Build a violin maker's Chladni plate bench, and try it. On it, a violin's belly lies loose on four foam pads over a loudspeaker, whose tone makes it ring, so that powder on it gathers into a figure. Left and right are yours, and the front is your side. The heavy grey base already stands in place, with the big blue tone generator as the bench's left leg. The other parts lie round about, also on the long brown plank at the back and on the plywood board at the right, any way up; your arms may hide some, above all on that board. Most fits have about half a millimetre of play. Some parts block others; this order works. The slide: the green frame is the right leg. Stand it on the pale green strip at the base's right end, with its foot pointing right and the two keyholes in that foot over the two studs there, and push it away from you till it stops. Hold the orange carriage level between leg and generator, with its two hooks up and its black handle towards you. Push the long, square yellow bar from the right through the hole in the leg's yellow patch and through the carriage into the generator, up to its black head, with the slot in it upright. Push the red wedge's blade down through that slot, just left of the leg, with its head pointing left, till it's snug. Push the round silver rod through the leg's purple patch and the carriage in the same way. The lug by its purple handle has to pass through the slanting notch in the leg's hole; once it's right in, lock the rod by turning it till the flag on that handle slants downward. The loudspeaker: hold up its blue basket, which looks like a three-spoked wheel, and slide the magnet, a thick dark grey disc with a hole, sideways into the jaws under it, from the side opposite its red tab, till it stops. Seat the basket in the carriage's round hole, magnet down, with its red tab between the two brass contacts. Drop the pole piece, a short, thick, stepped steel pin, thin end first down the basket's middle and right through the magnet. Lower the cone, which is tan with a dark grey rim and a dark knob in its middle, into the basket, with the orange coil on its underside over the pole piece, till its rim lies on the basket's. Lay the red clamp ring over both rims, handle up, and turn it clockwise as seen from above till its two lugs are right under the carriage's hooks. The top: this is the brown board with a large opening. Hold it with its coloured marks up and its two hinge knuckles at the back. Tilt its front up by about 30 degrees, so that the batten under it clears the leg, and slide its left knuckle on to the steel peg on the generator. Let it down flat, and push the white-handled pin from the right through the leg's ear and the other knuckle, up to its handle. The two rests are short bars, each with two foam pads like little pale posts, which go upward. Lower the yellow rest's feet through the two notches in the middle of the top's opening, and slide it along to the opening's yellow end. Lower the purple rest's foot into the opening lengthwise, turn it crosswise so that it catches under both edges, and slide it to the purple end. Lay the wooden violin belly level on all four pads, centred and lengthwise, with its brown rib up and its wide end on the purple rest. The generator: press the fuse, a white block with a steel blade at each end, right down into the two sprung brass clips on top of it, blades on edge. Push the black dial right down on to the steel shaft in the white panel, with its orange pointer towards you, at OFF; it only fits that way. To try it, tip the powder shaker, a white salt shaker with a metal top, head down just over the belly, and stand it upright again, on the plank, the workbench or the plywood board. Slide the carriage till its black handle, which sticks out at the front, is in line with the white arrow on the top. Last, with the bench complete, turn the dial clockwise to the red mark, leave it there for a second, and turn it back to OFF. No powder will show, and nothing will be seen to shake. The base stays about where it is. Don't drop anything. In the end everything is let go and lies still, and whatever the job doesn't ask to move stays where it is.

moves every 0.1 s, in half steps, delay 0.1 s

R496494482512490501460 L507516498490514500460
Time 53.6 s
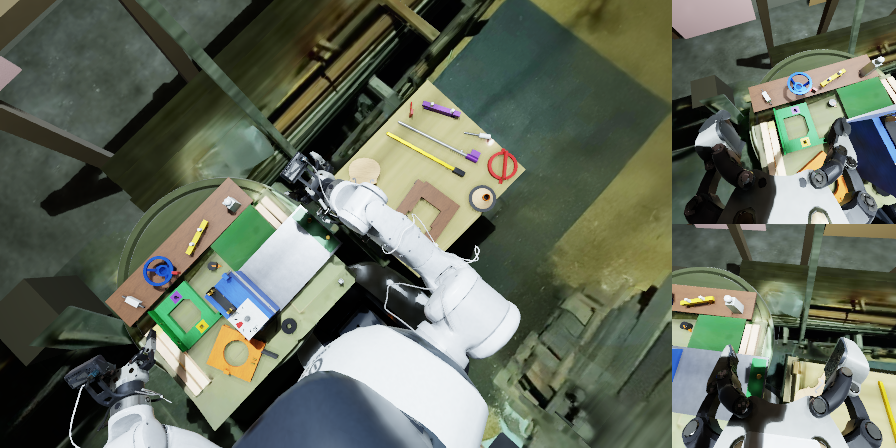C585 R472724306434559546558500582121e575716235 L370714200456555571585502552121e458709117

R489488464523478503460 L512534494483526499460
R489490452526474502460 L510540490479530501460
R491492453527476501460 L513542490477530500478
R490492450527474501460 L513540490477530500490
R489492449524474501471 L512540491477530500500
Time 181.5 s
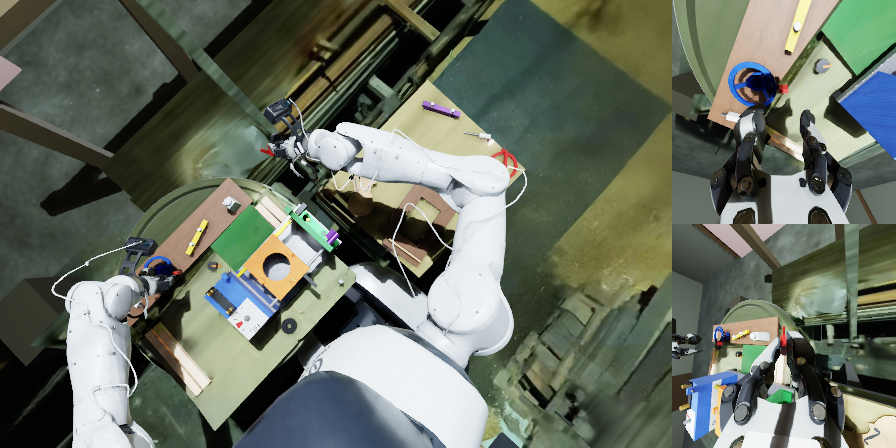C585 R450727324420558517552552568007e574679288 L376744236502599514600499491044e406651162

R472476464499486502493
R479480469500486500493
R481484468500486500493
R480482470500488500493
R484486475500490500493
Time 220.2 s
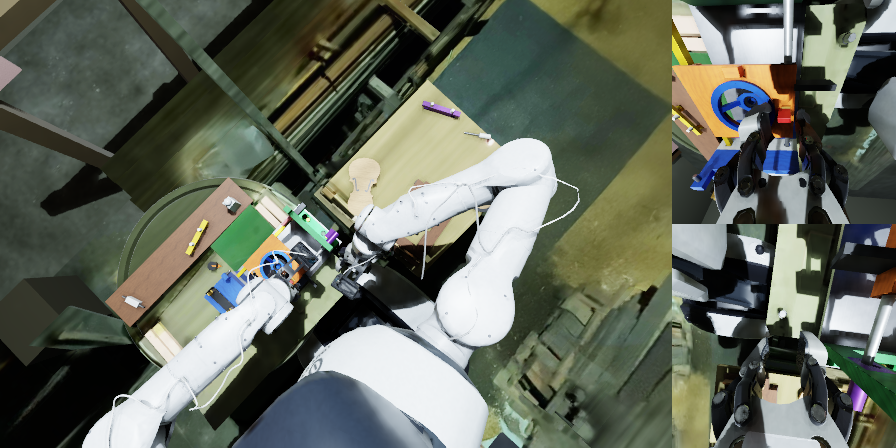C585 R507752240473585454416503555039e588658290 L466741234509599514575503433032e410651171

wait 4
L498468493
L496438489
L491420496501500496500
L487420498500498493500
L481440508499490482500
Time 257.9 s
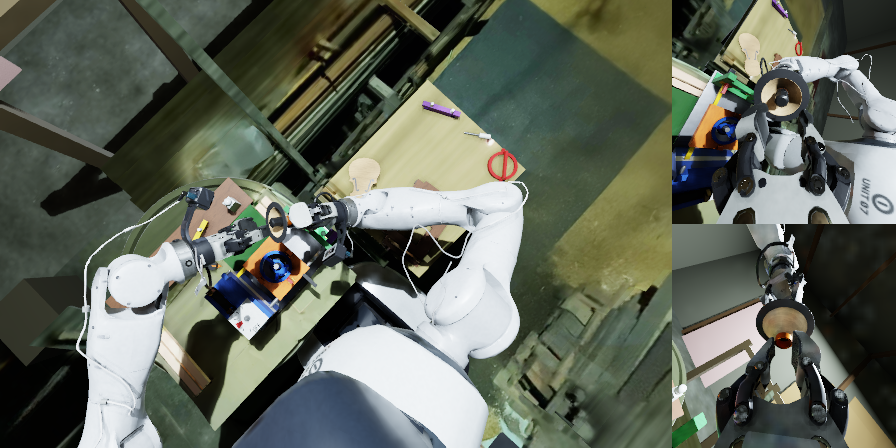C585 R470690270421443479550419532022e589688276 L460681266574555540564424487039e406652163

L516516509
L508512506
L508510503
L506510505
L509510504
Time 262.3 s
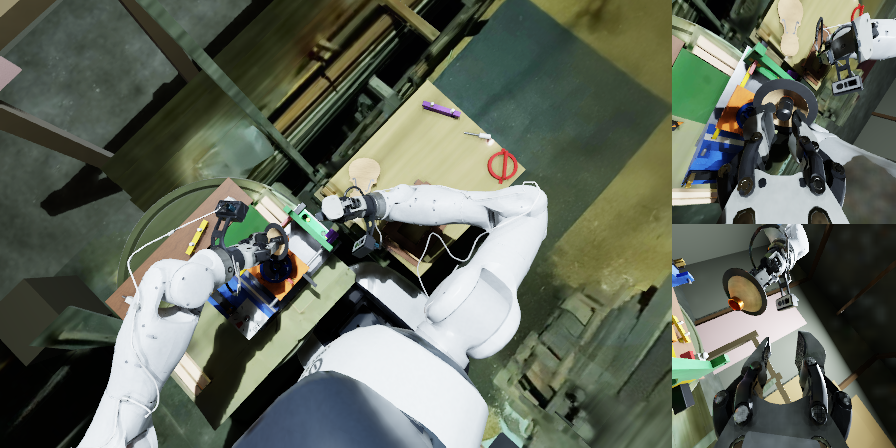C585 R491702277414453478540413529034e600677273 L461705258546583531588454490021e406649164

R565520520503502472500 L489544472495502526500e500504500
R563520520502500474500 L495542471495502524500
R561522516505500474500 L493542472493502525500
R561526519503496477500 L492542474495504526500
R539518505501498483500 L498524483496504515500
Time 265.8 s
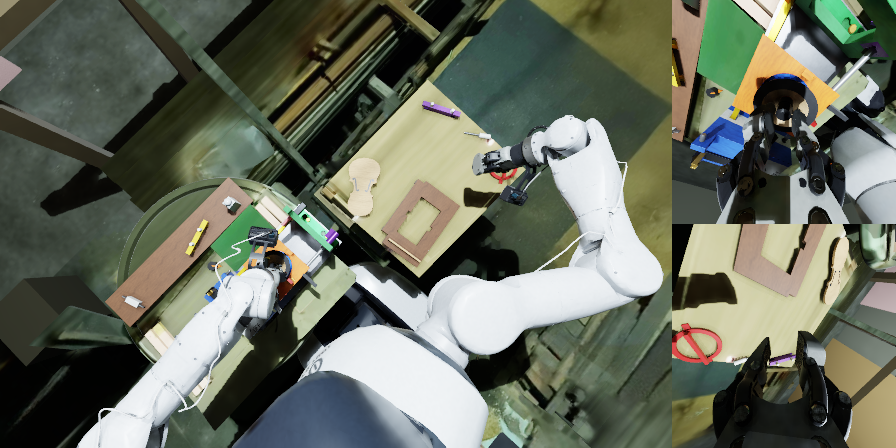C585 R603739315456589495411456510034e625656243 L455733243502598521599501488021e409649170

R564524521504502475500
R564528521504502475500
R564530521504502475500
R563530520504502475500
R536518512502502484500
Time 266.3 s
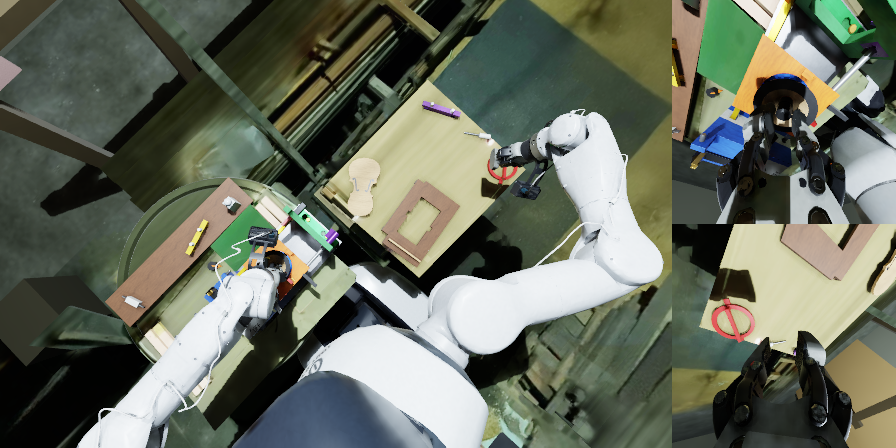C585 R619745321477597500403477510034e624654248 L455733243502598521599501488021e409649170

R537520511501502486500
R552530517503502480500
R557532518504502478500
R537522511502502487500
R528520509501502488500
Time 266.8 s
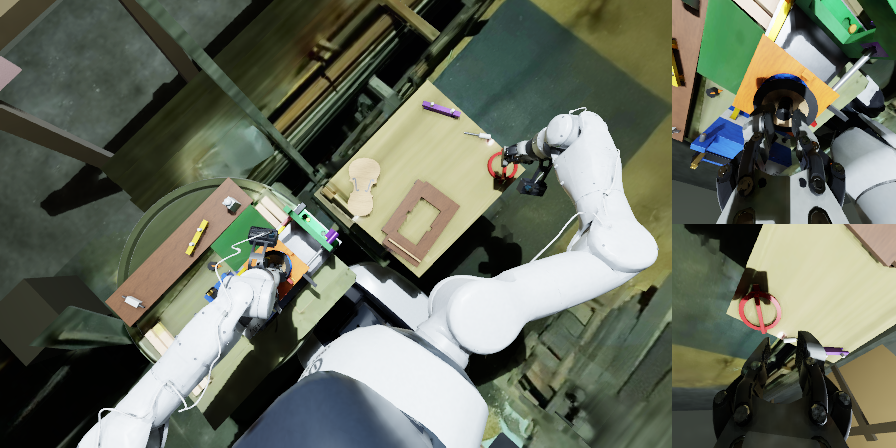C585 R631751325491600502401491511034e622654252 L455733243502598521599501488021e409649170

R527524511501500488500
R523522510502500491500
R520518507502500491500
R515514507502500494500
R511512506501500496500
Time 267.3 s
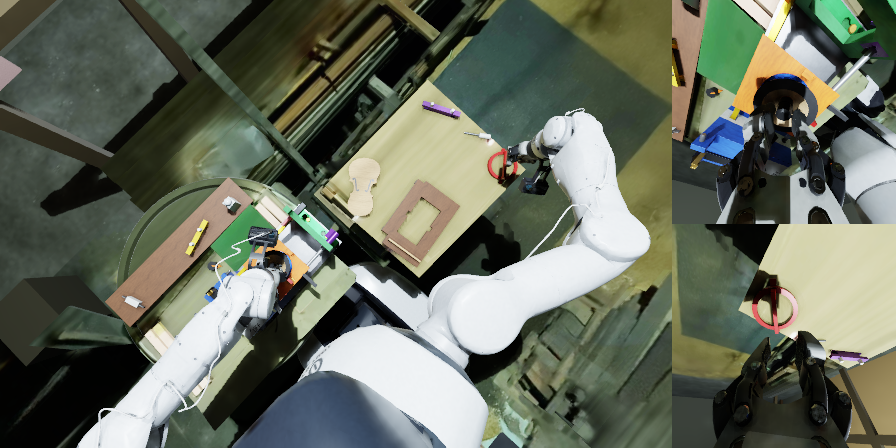C585 R637756327500600504401500511034e621655256 L455733243502598521599501488021e409649170

R509510504
R508510506501500496500
R508510506
R509510504502502497500
R508506503e496492509
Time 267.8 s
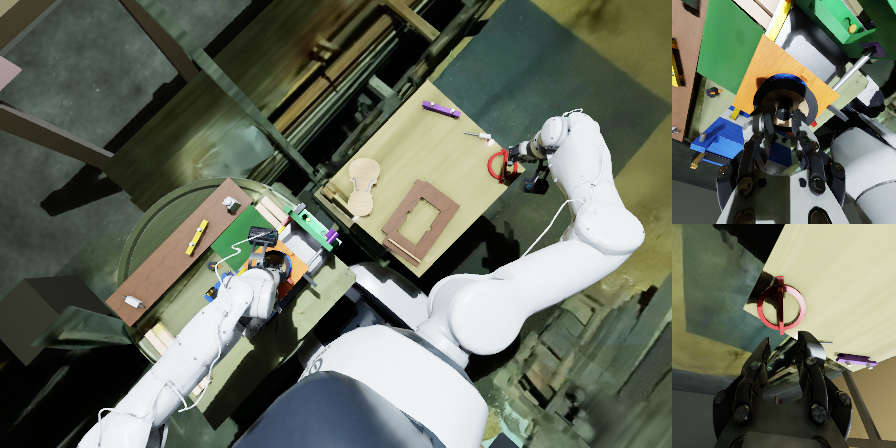C585 R639758328503600504401503511034e620656258 L455733243502598521599501488021e409649170

R502504501e497490508
hold
hold
hold
hold
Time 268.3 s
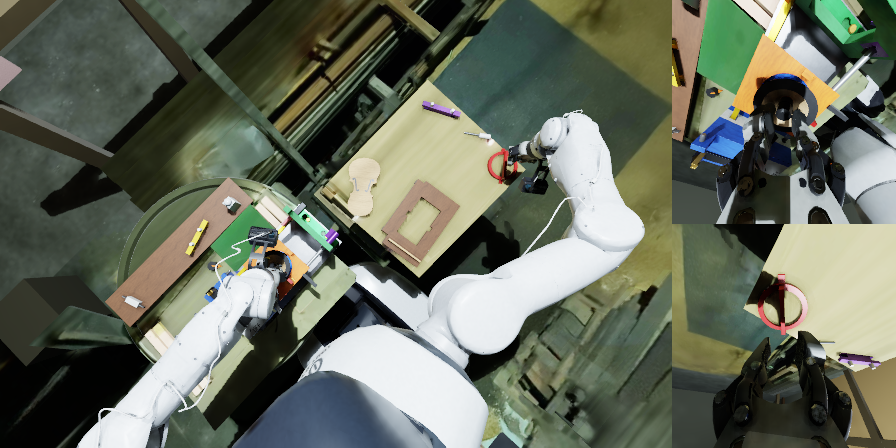C585 R639759328503600505401503512034e619655259 L455733243502598521599501488021e410649172

L500498500494498508500
L500498500488498516500
L500494503487498520500
L498494503486498522500
L499496502492500514500
hold
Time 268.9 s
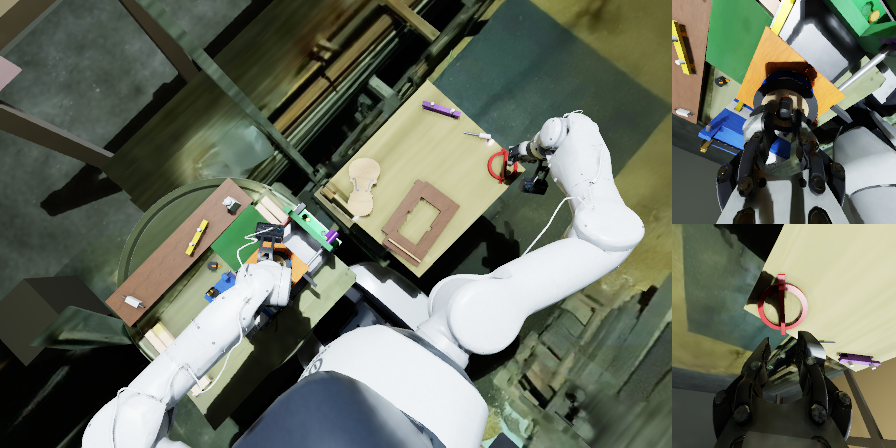C585 R639759328504600505401503512034e619655259 L456732243487599511598514489021e415646180

L496500499
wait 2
L498504499
L497510498496500502500
L498510499
L500510497
L500510497e505490506
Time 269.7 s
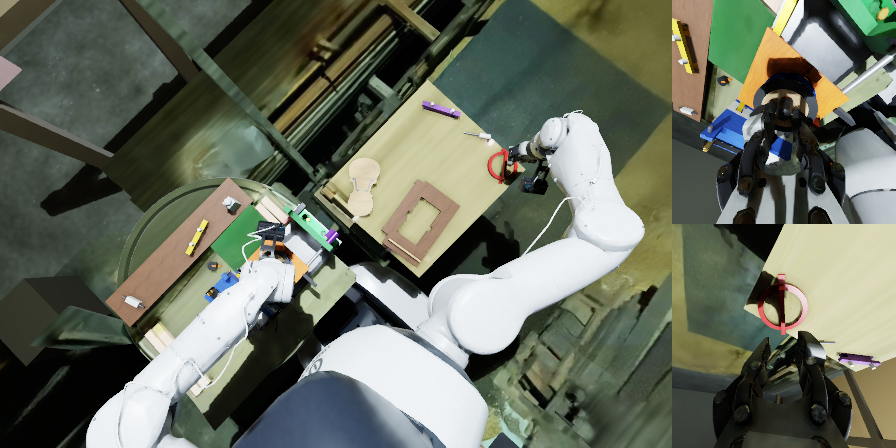C585 R639759328504600505401503512034e619655259 L455734243486599509598515489021e416645182

L501512498e505488506
L497510500
L498506499
hold
hold
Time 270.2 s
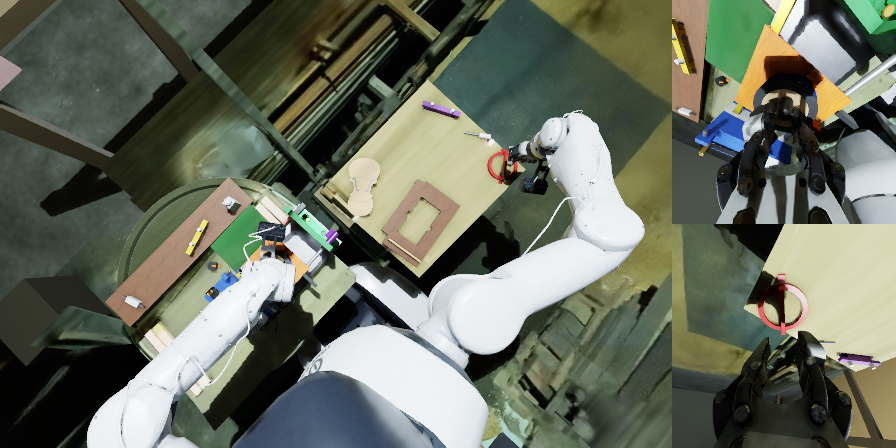C585 R639759328504600505401503512034e619655259 L455736243486599509598515489021e417644182

hold
L500508500
L500514500
L500510500
L500508500
L500510500
L500512500
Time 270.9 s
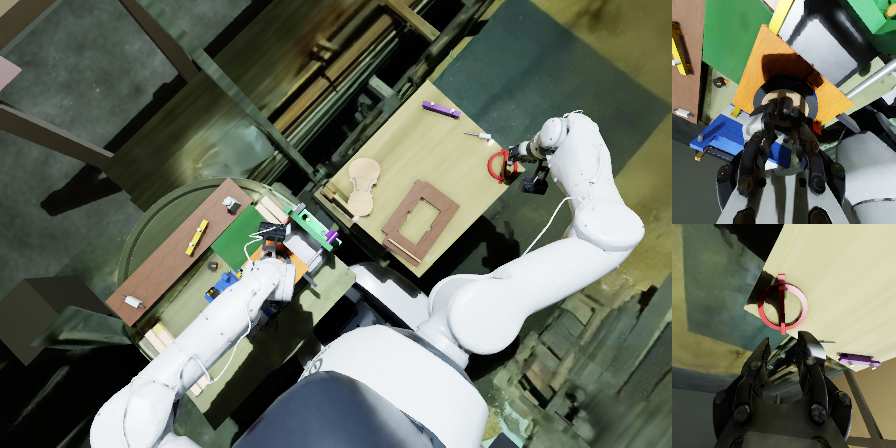C585 R639759328504600505401503512034e619655259 L455739243486599509598515489021e417646183

L500512500
L500508500
hold
hold
hold
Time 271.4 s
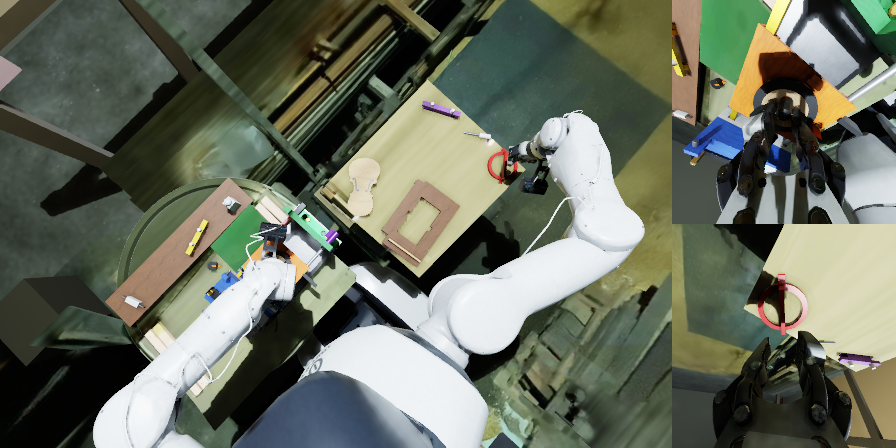C585 R639759328504600505401503512034e619655259 L455740243486599509598515489021e417647183

L500500500500500500514
L500500500500500500511
L500500500500500500507
hold
hold
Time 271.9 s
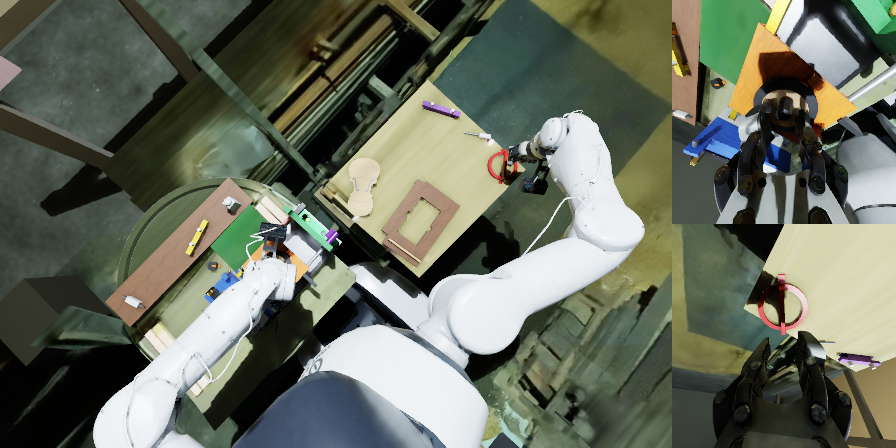C585 R639759328504600505401503512034e619655259 L455740243486599509598515489031e416646182

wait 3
L500470500
L500440500
L487428498508502499500
L476434492516502499500
L459456479525506497500
L446472472535508494500
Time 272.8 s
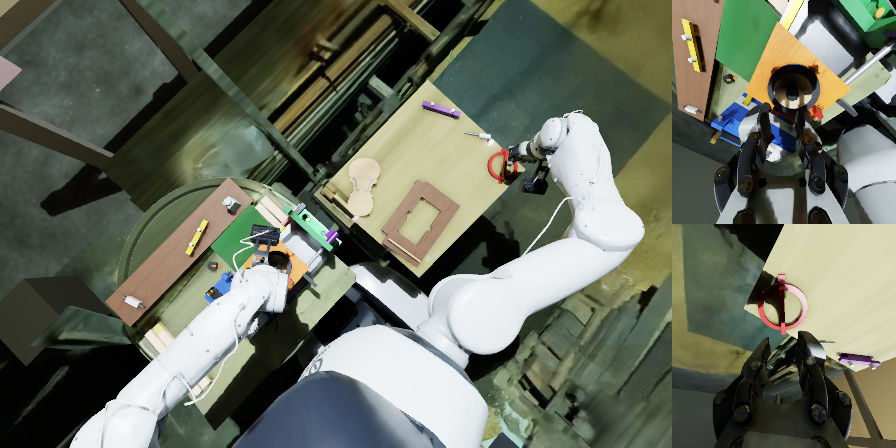C585 R639759328504600505401503512034e619655259 L451727242487597520598515488031e411640171

L440482460533508493500
L444484458533508493500
L444484458533508493500
L443486456533508493500
L443486456533506493500
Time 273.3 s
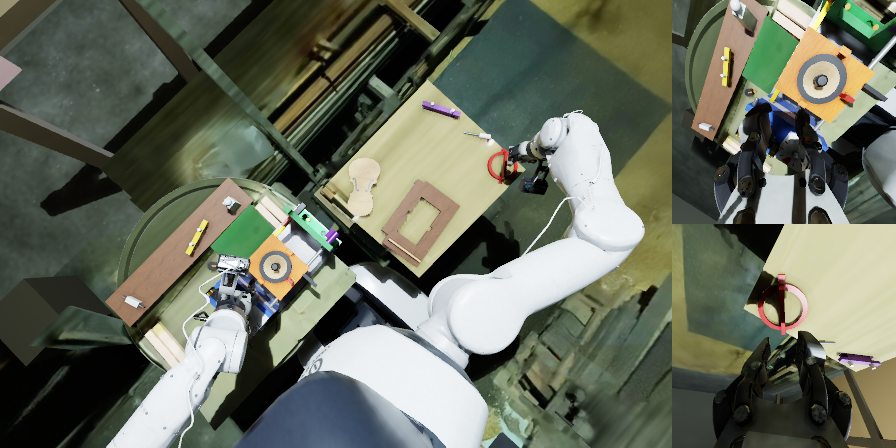C585 R639759328504600505401503512034e619655259 L435721233496586551598514484031e402641137

L443486456533506493500e521520353
L441486458533506493500e534520363
L439486458532504491500
L439486458533504493500
L434488458533504493500
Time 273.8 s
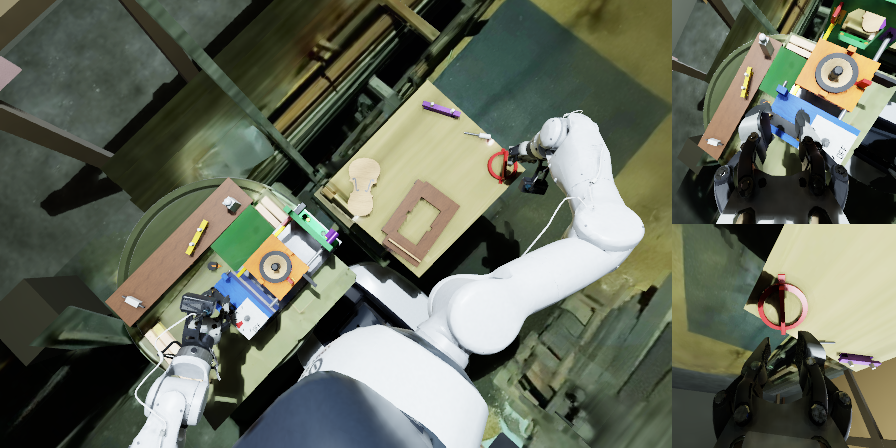C585 R639759328504600505401503512034e619655259 L421716225506564576597514480031e408643106

L434490458533506493500
L430488460533504493500
L431490458530504493500
L433490459532506494500
L458498473518502496500
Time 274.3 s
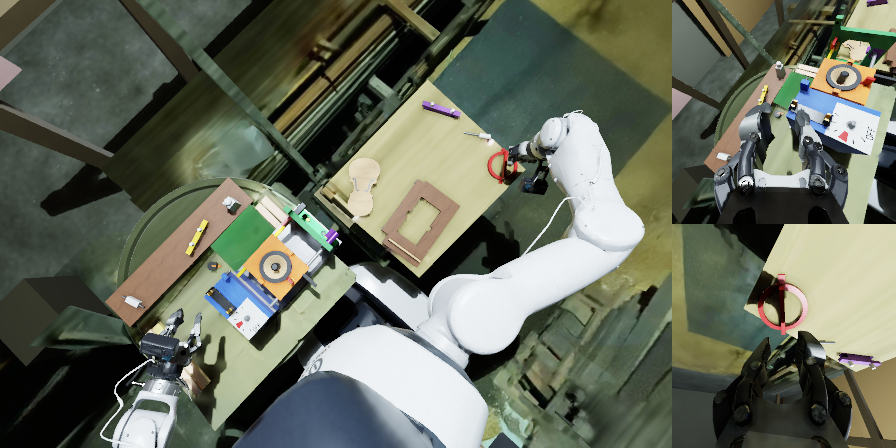C585 R639759328504600505401503512034e619655259 L406711216517536592596515477031e415643095

L463500477515500497500
L466488479521506496500
L458496476518504496500
L475500486511502498500
L481502488508500499500
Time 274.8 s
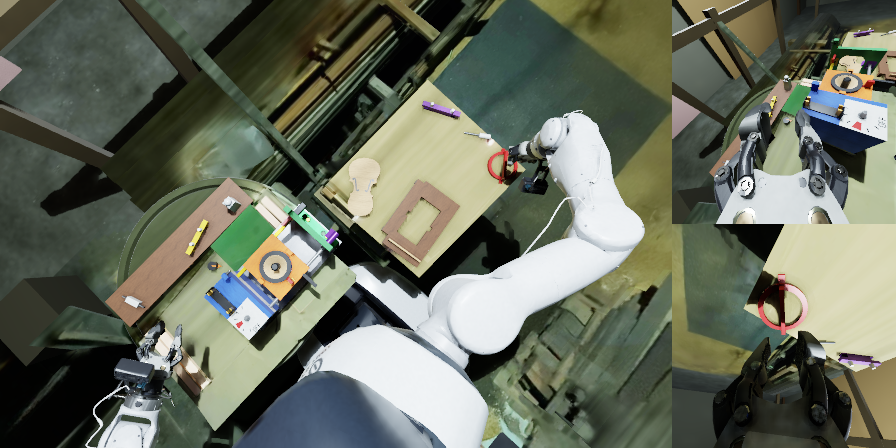C585 R639759328504600505401503512034e619655259 L398710211520523595596516476031e414645096

L483496489510502497500
L481498488510502497500
L484498491508502499500
L487500490506502499500
L488498493506502499500
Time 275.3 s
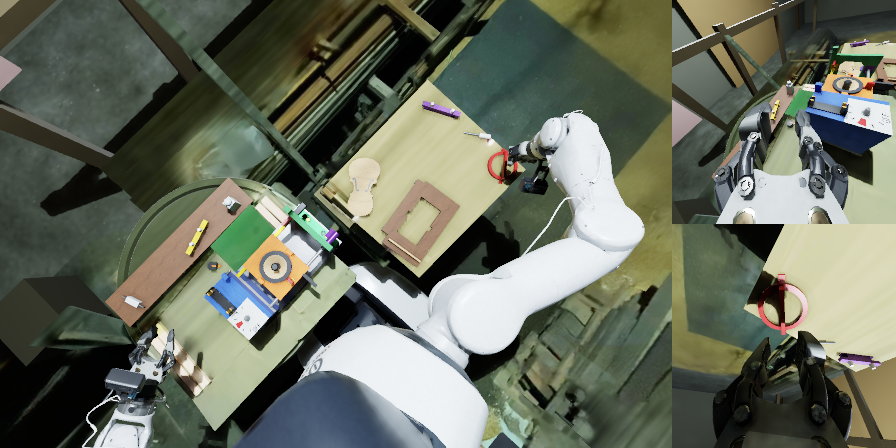C585 R639759328504600505401503512034e619655259 L394709208522514597596516476031e413646098

L488498493507502498500
L488498493507502498500
L492500494e501510498
Le504508495
hold
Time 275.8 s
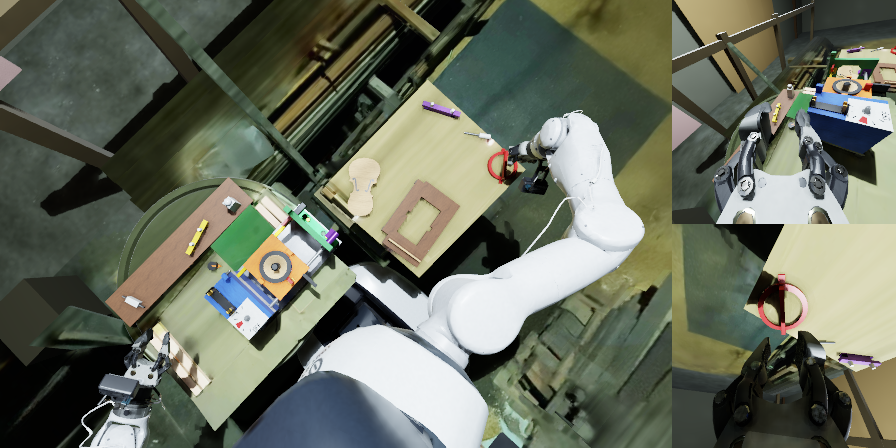C585 R639759328504600505401503512034e619655259 L392708207524509597595516475031e412648099

hold
hold
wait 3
R502526501
R504550501498498499500
R503538500
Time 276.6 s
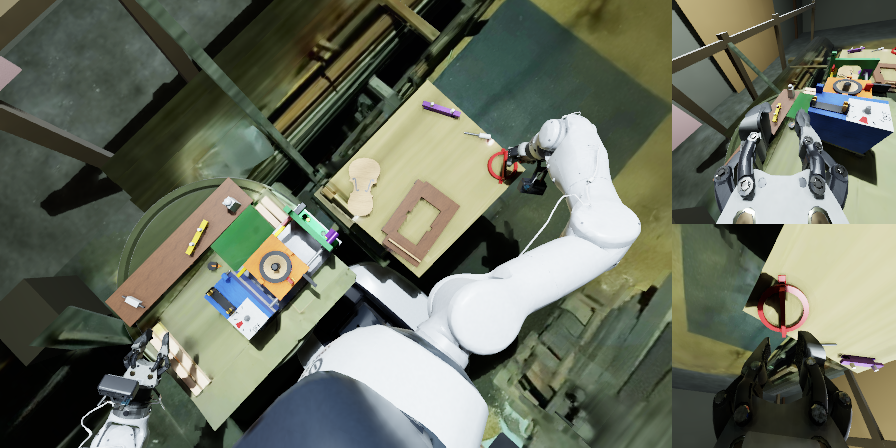C585 R640764328504600505401503512034e618656261 L392708207523509597596516475031e412648099

R500530503
R500534503
R500532503e480508530
R500526503e479506527
R504520501
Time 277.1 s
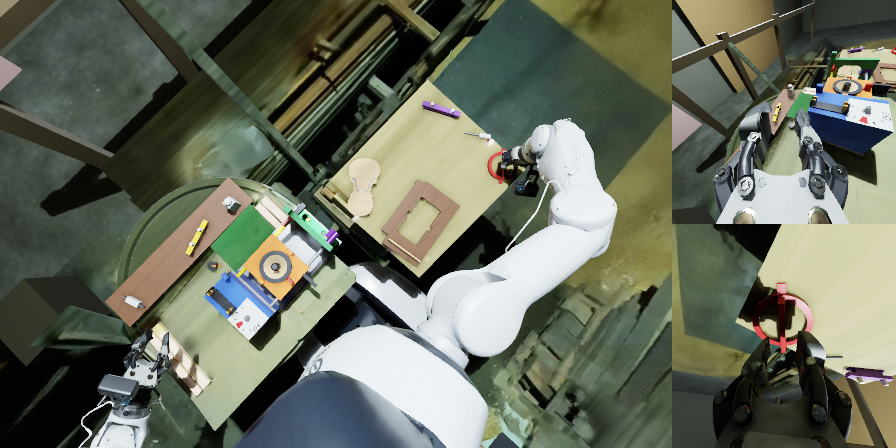C585 R640771328504600504401503512034e614660266 L392708207523509597596516475031e412648099

R503516500
R496514505
R496510505
R497512500
R498514499
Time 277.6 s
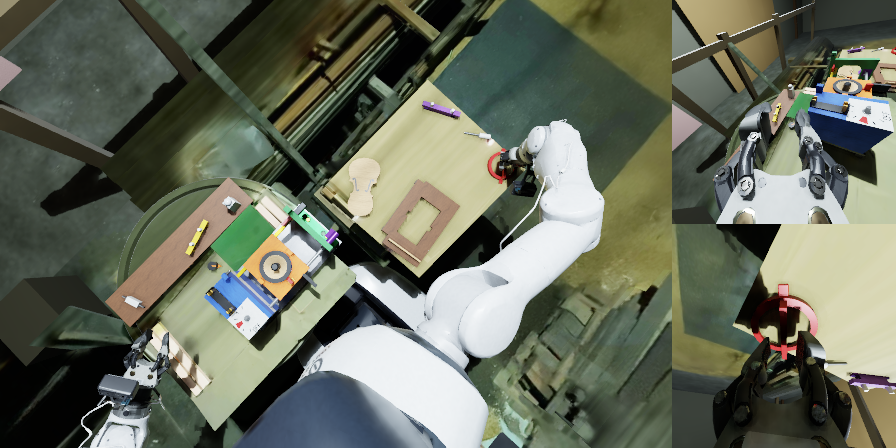C585 R641775329505600504401504511034e612663269 L392708207523509597596516475031e412648099

R498514499
R497508500502502501494
R497504498500502500494e496496505
R497502498499500502488
R500500497498498499488
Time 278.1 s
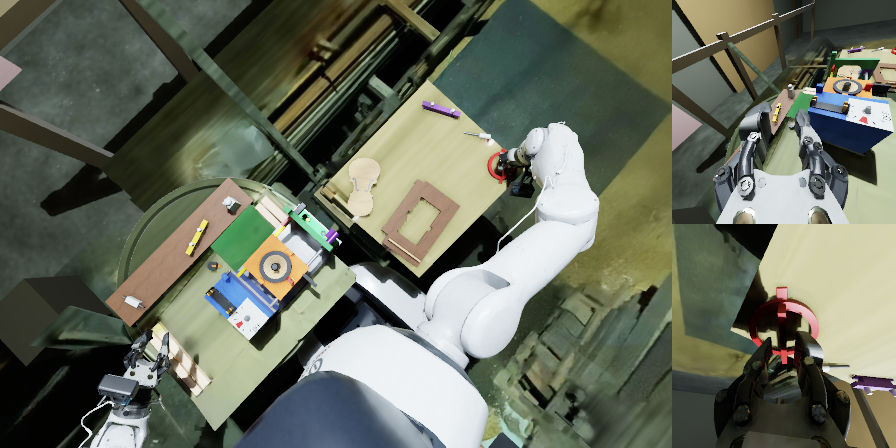C585 R641777328504600504401504512026e611664269 L392708207523509597596516475031e412648099

R500500500500500500488
R497500500500498500489
R497500500500500500491
R498500499499500502493
R497500500500500503495
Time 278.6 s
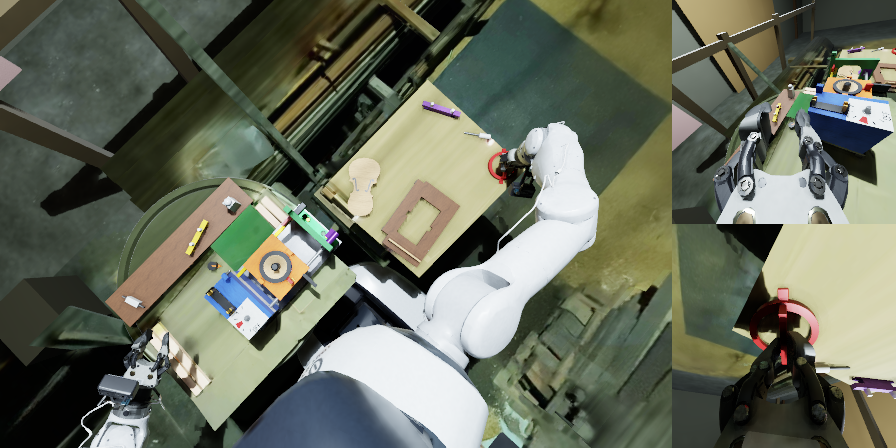C585 R641776328505600504401504511008e611664269 L392708207523509597596516475031e412648099

R497502500502500501495
R498502499500500500495
R497502498500500500495
R498502499500500500504
hold
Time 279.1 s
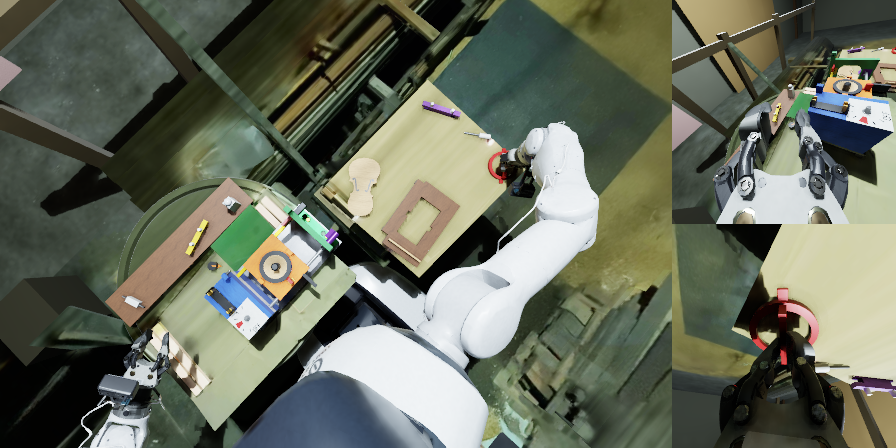C585 R641776328505600505401504512008e611664269 L392708207523509597596516475031e412648099

hold
hold
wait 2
R500474500
R496468499
R501450498
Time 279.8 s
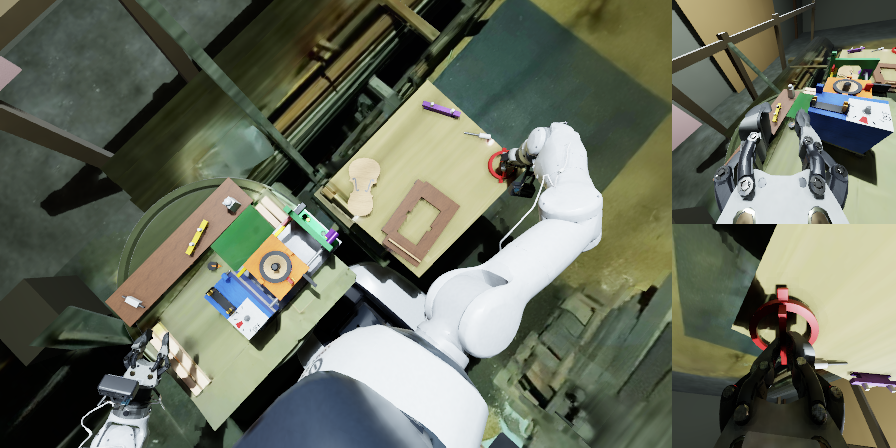C585 R640773329504600505401503512008e614660266 L392708207523509597596516475031e412648099

R472446491511498508500
R448442488522498517500e567468395
R436446489527500523500e561486383
R425456496528502526500
R441472498520500520500
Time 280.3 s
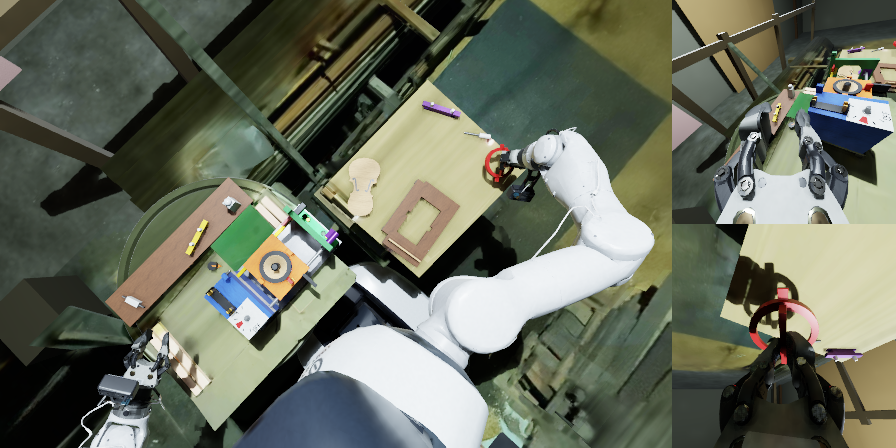C585 R628761327490597522401487511008e623653250 L392708207523509597596516475031e412648099

R446476494517500518500e516516437
R439472494518500519500e515522428
R438472496517502521500
R437470497517502521500
R434468495517502523500
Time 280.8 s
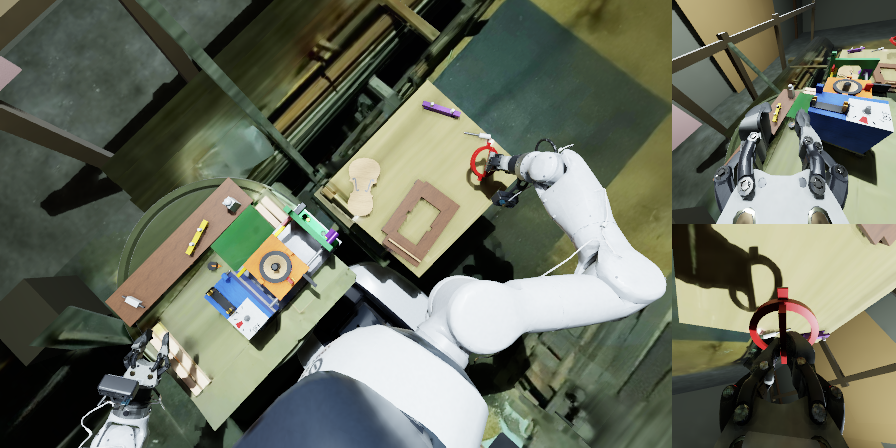C585 R614755325475590536405470509008e626656235 L392708207523509597596516475031e412648099

R432468494516502522500
R434468495514504521500
R429466494511504521500
R430466492510504523500
R454476498509502514500e494522468
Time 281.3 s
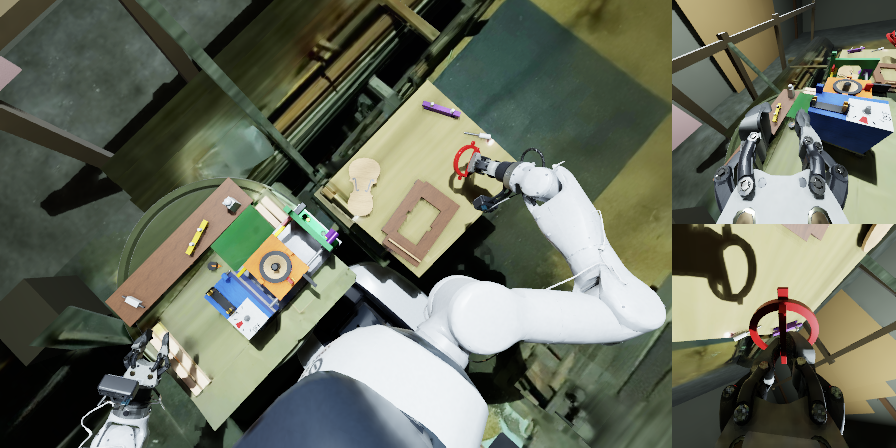C585 R599748323461580546412453508008e626658225 L392708207523509597596516475031e412648099

R455478496506502515500e495524471
R439470494505504519500
R429466491505502519500
R454476495505502514500
R454478495502502514500
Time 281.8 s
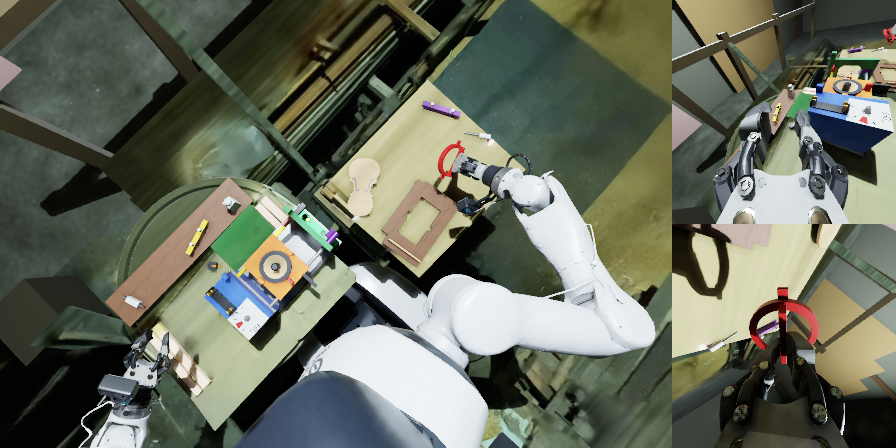C585 R584741321450570551421439507008e625662217 L392708207523509597596516475031e412648099

R440474492501504516500
R427468490499504517500
R452478491500502513500
R453480492500502510500e492520484
R443476489496504512500e489524484
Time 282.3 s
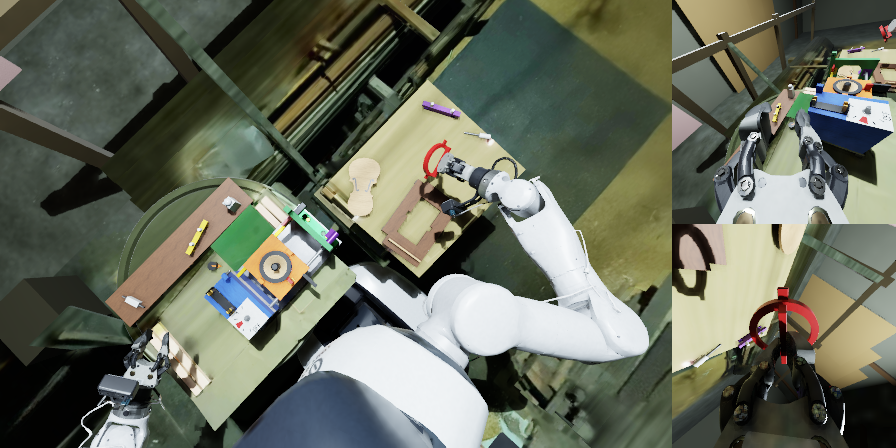C585 R573736319445565553428431510008e624665214 L392708207523509597596516475031e412648099

R426468489495502516500
R450478492497500510500
R452478491497502508500
R441476488493504510500
R427468484493502512500
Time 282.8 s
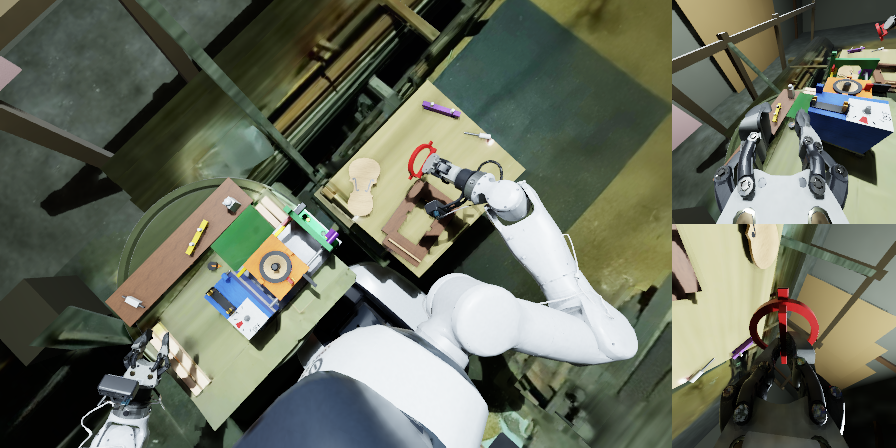C585 R558730316440562551437424517008e623669212 L392708207523509597596516475031e412648099

R452478491497500508500
R450480490495500506500
R441478485489502504500
R425468483490500507500
R447476490495498504500
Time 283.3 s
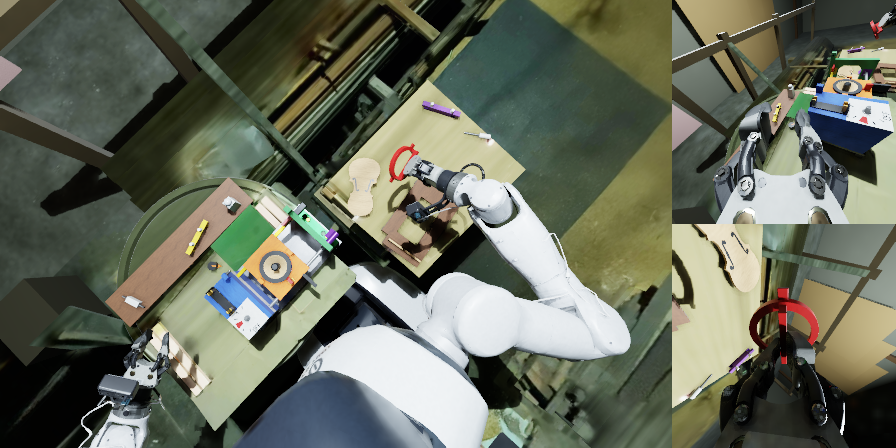C585 R544725313438562548442423525008e622672215 L392708207523509597596516475031e412648099

R448480488493498502500
R439478484489500502500
R425470480489498502500
R448478488494498501500
R448478486493498500500
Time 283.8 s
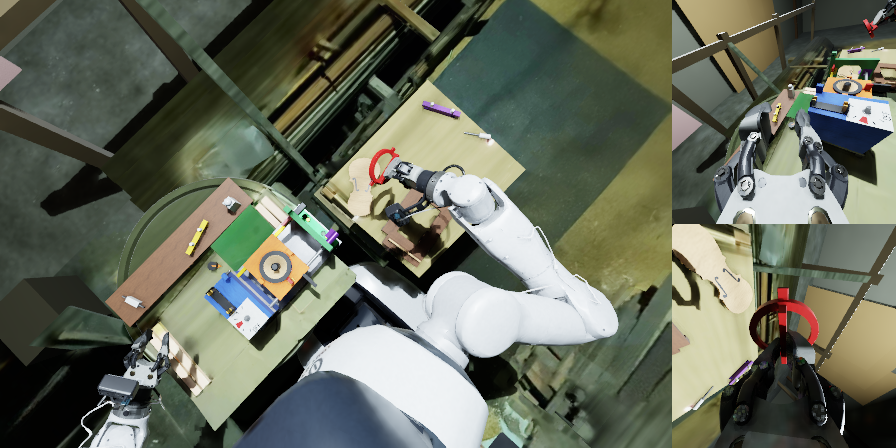C585 R531720310438566543442425531008e621676222 L392708207523509597596516475031e412648099

R440482480488500496500
R424470477490496497500e492514577
R448478486493496500500e501490561
R452484481494494495500
R444486475487498490500
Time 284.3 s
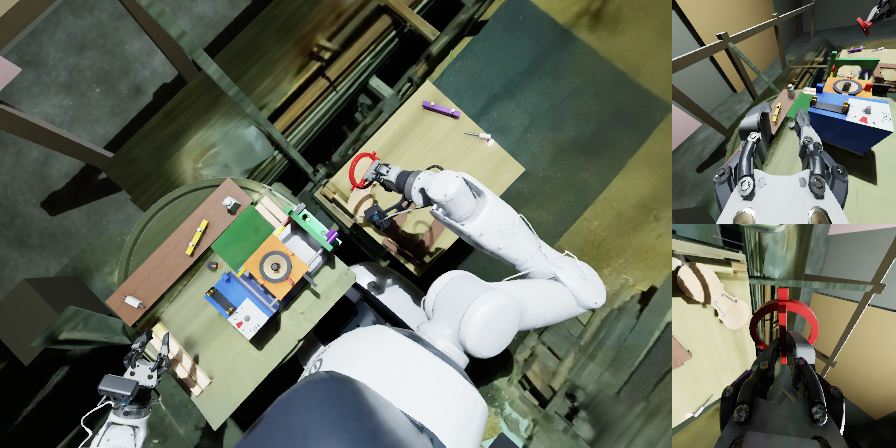C585 R518717305441573535439432540008e618678238 L392708207523509597596516475031e412648099

R425474473488494493500e489456627
R452486481494494491500e493452595
R456490479496494489500
R443490469490494487500
R431484468490492487500e447402636
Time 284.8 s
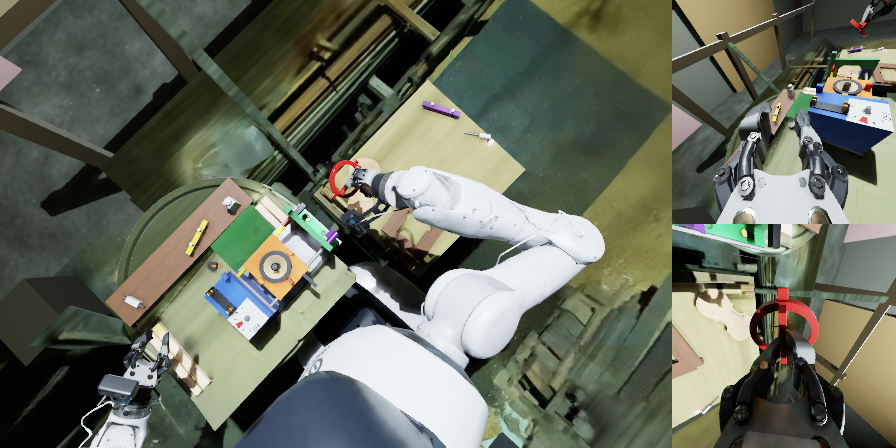C585 R503713298446580525434441546008e613669261 L392708207523509597596516475031e412648099

R457488484496494489500e460412593
R463496479497492485500
R450496470491494483500
R441494465493492480500
R462496481498494486500
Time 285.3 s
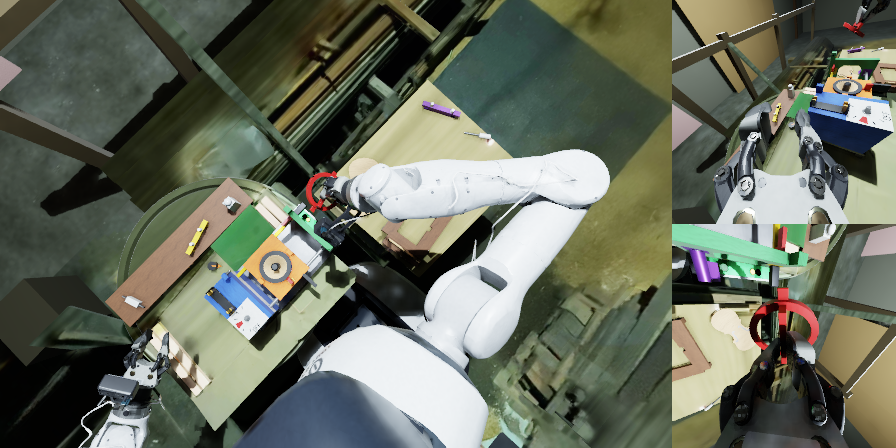C585 R489711290455588515425454548008e596645285 L392708207523509597596516475031e412648099

R463500477498492486500
R451504462493492482500
R441502458494490478500
R461502473497492485500
R463504469497492488500
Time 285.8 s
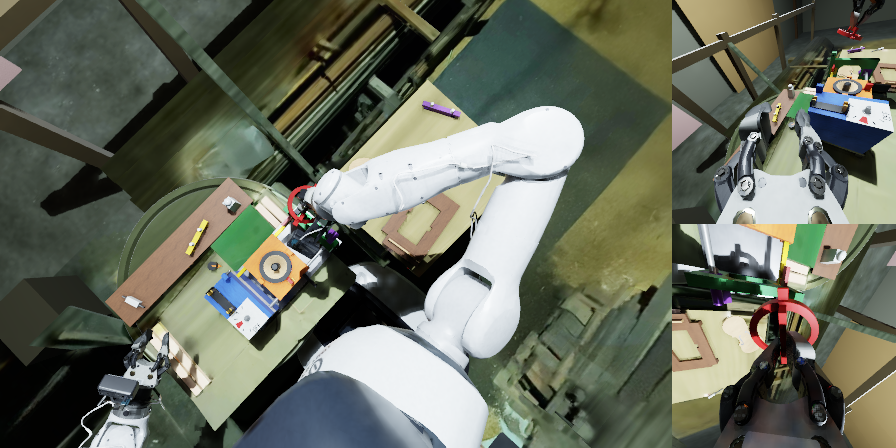C585 R480711283467594509417466545008e572625293 L392708207523509597596516475031e412648099

R457510454495492484500
R446510449497490480500
R463506467498492486500
R468510463498492489500
R462518451497492485500
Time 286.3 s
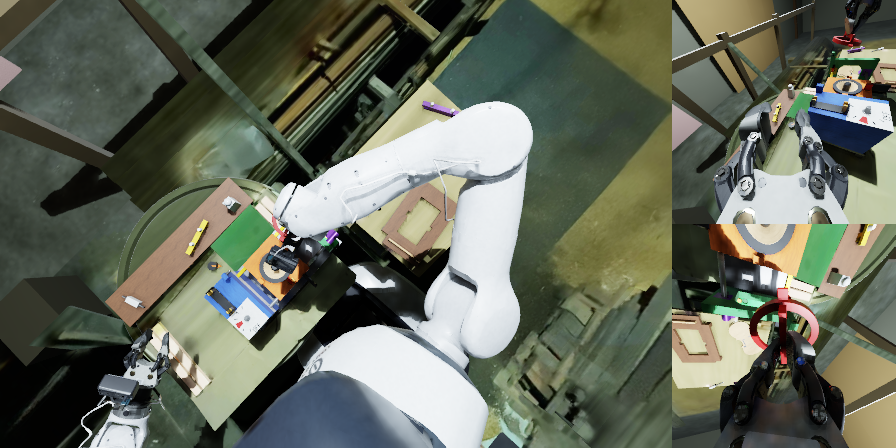C585 R470713273479598504411479541008e550618292 L392708207523509597596516475031e412648099

R455520440496490482500
R469514461498492489500
R479520459499494492500
R480528447498494489500
R474534435498492489500
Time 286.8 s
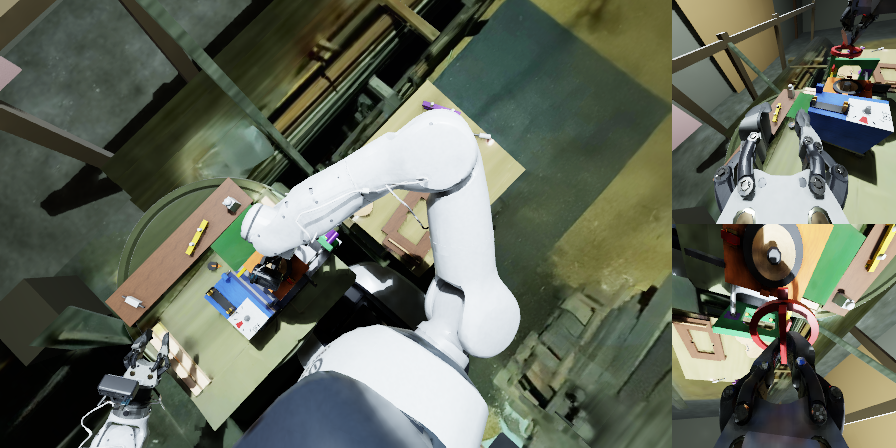C585 R462717262491600501407491536008e532617288 L392708207523509597596516475031e412648099

R481524455500496493500
R484524455499496492500
R482528451499494492500
R484530448499494492500
R488524456499496494500
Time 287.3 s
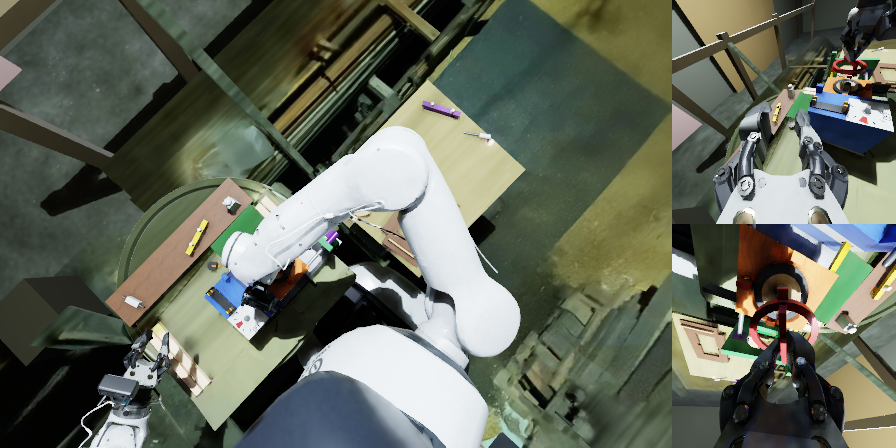C585 R457725249499600500405499532008e517621282 L392708207523509597596516475031e412648099

R490516470
R495518484500498497500
R499522492
R502524491
R500522493
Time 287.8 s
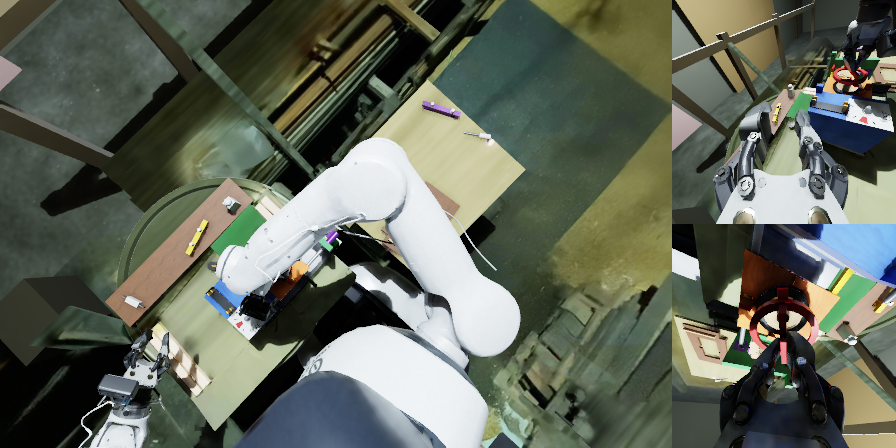C585 R456729245500600500405500531008e512624279 L392708207523509597596516475031e412648099

R500518493
R500516493498498499500
R500516493
R502516494
R501512496
